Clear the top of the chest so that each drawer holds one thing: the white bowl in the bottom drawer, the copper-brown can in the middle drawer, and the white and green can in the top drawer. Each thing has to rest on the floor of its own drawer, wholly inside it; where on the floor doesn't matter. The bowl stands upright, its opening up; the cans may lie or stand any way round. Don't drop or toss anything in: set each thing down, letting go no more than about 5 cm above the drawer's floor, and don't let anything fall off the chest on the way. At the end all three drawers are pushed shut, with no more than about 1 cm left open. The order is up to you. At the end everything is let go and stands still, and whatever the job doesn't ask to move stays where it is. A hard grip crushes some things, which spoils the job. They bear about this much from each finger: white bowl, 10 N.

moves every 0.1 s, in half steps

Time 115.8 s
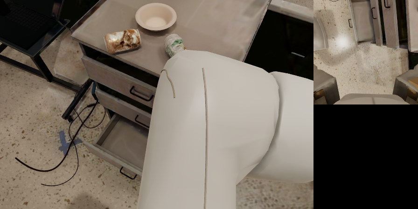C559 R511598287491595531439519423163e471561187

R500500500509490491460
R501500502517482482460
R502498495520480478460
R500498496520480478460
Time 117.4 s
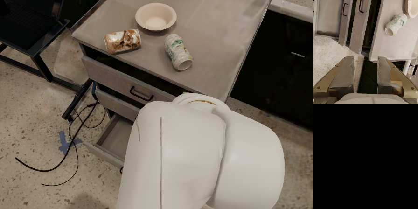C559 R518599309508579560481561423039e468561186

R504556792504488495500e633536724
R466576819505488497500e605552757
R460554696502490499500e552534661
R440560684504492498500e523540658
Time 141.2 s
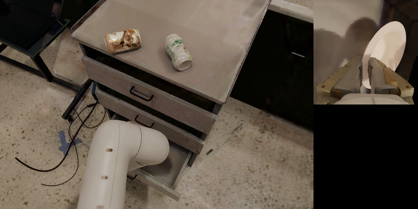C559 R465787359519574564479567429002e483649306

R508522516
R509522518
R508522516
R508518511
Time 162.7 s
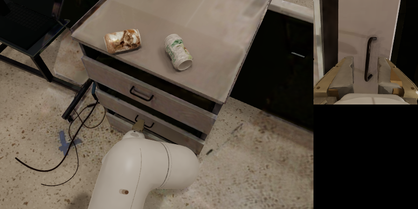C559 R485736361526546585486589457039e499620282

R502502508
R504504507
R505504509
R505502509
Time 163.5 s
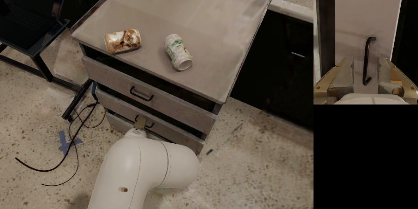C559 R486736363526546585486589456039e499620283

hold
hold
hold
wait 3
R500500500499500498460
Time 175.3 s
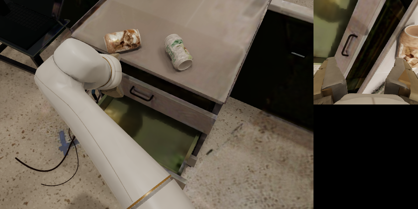C559 R473634357519581556508555417099e494583233

R514450581482490500500e490516600
R508452575482488500500e485514599
R501456570483486502500e477514594
R496460561485486501500e472512588
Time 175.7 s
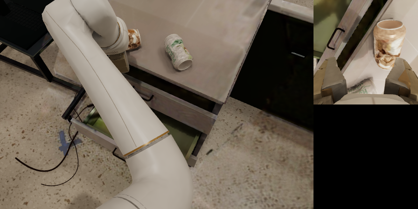C559 R476624371514588546517544412099e491585252

R490464553485484501500e470512580
R485468544486484503500e469512573
R483472536490486503500e471510561
R483478527493490504500e475508547
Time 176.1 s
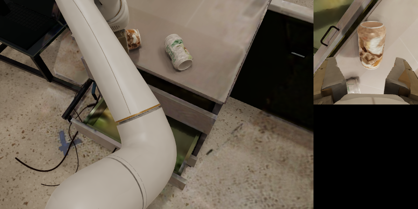C559 R474617379509592539526536410099e485587265

R485486519495492503500e479506536
R490494512496494500500e487504523
R494500506e492500511
hold
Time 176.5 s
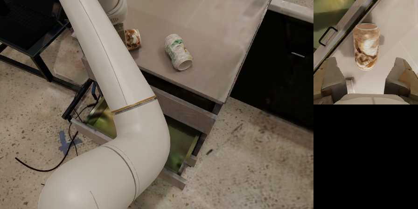C559 R473615381507592538529534411099e483588269

hold
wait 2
R500510504
R502522508
R502530512
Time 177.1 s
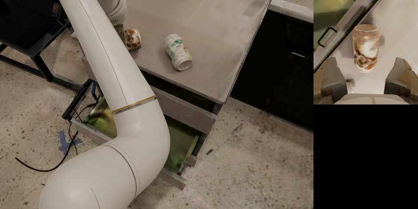C559 R473618382507593537529534411099e483588269

R504530512e501492497
R503526510e499486494
R506516506
R501518506
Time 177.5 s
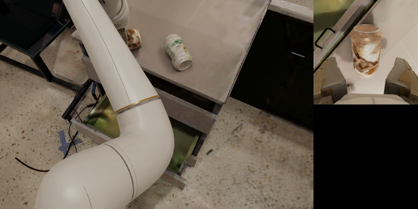C559 R473622384507593537529534411099e483587269

R501520506
R504520507
R504516507e495486496
R503516505e493482495
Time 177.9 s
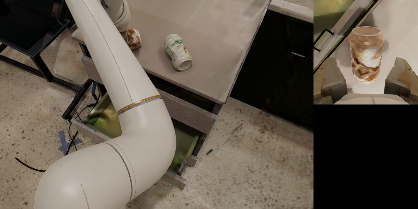C559 R473626386506593537529534410099e483587270

R505508504
R498510505
R498512505
R500514504
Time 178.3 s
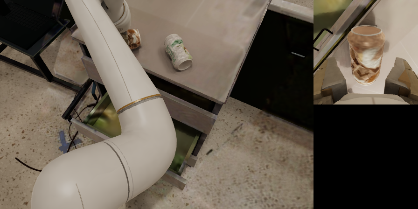C559 R474628386507593537529534411099e482586270

R500512504e494488497
R502512504e493486495
R502506504
R499508503
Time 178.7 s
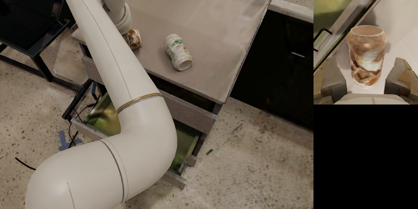C559 R474630387507593537529534411099e482585270

R497510504
R500512504
R500512504
R500512504e495492498
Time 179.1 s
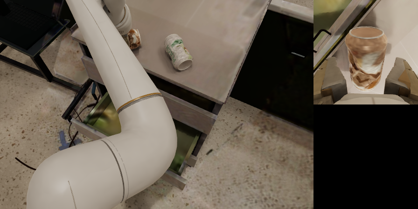C559 R474631388506593537529534411099e482585270

R501510502e494490497
hold
hold
hold
hold
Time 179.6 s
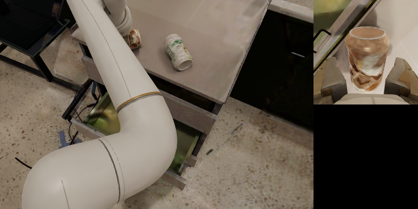C559 R474632388507593537529534410099e481584270

R498500501501500502460
R500500500501500502460
R502500499500500500460
R502500499500500500460
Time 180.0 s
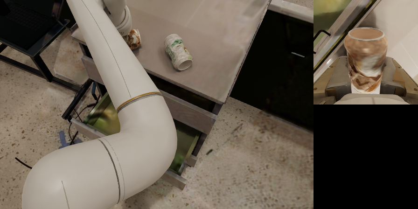C559 R474632388506593537529534411061e481584270

R502500499500500500460
R502500499500500500460
R502500499500500500460
R498488496
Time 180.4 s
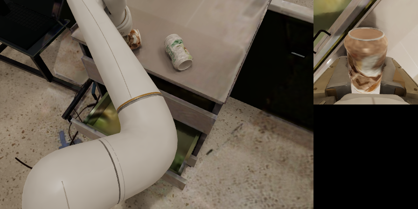C559 R474632388506593537529534411061e481584269

R495478491
R493470490
R491470491
R492470493
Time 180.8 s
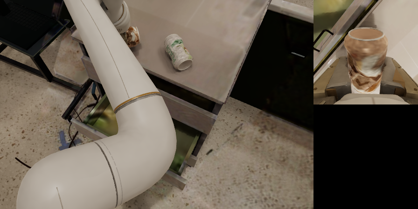C559 R473627386506593537529534410061e480582268

R492470493
R491470491e484478491
R491472491e483478489
R495478496
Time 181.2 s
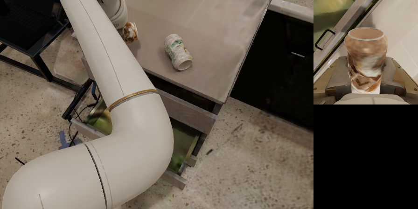C559 R472621384506592537529534411061e478579266

R495492498
hold
hold
hold
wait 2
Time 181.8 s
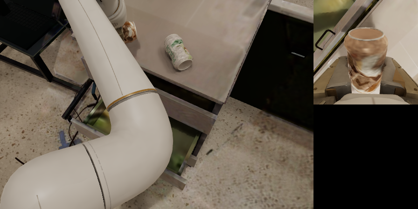C559 R471621384506592537529534411061e478578265

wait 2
R493500488e502494487
R474504455501502502490e506480456
R454508418e510464420
R448508394500504500490e508458400
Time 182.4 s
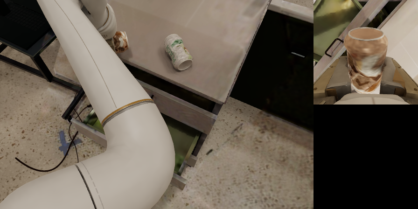C559 R464623372506593537527534410061e479574256

R452508397e503464408
R469506428501502497490e501476434
R492502468e500490470
R501500493
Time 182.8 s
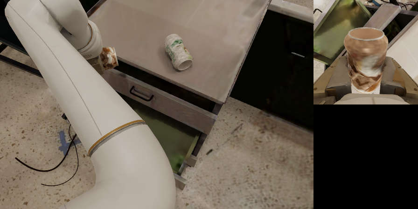C559 R458624360507593537527534410061e479570245

hold
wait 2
R500526504502502499490e502502504
R498592505501508497490e507510512
R494670497498514496490e513520525
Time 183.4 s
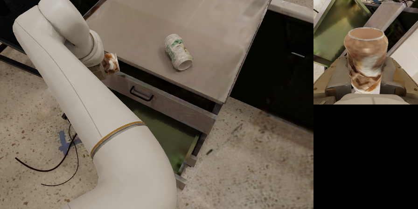C559 R458636361510592539522536409061e480571246

R486720478496512497490e517526532
R482728453496506500490e519528531
R481694440e518526525
R487626450495500503490e513518516
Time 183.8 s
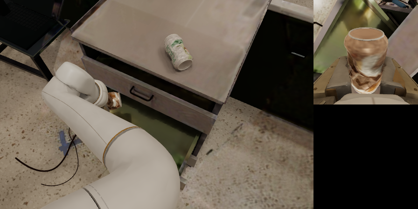C559 R454677353512592537518535408061e483576251

R494552476e506508506
R502512495
hold
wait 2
R505522509e503510514
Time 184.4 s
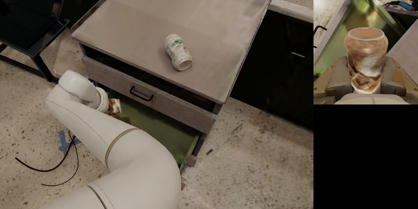C559 R454681352511592536517534408061e484578254

R517576532502502499490e510536553
R525642550500504500490e518568597
R522692550496504502490e518596624
R517706536e514610624
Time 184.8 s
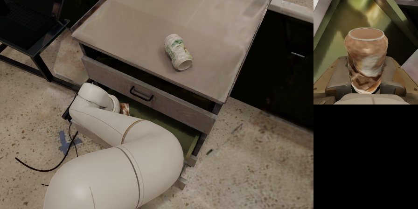C559 R459710362512592538515536408061e487590270

R509686518e507602603
R504628503e502570567
R499554498e499530528
R496510502
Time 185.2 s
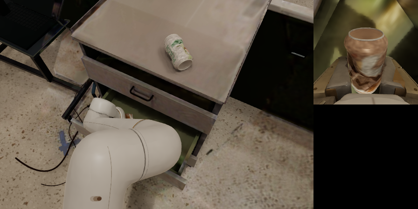C559 R461731363512592536515534407061e488603282

R497498504
R497498504
R497500504
R497500504
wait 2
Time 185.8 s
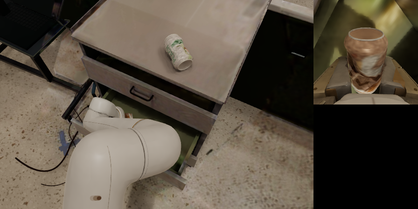C559 R460731363512592536515535407061e488603282

R502508504
R504514507
R504518507
R502516508
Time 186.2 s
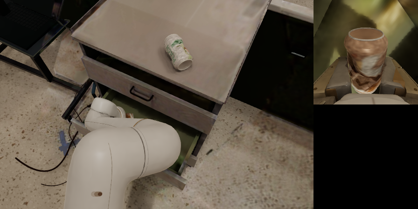C559 R461733365512592536515535407061e488605284

R501516506
R500514504
R502512504
R502510504
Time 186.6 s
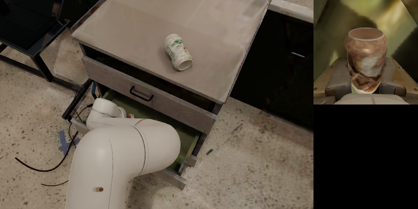C559 R462736365512592536515535407061e488607285

R502510504
R500510504
R500508504
R500508504
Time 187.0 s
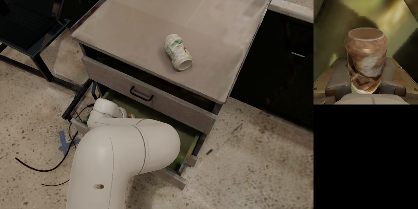C559 R462738366512592536515535407060e488608286

R502508504
R502510504
R502510504
R500510504
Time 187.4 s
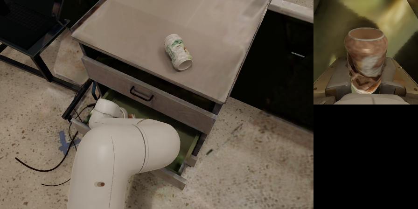C559 R463740367512592536515535407060e488609287

R500508504
R500508504
R501506502
hold
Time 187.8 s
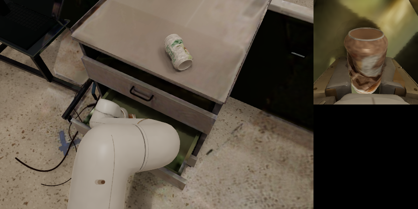C559 R463741368512592536515535407060e488610288

hold
hold
hold
R499496498500500500528
R499492498500500500528
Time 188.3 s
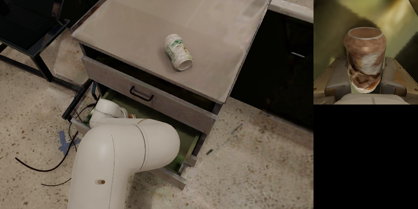C559 R463741368512592536515535407073e488610288

R496482493500500500523
R496474488499498498505
R500470487
R501470488
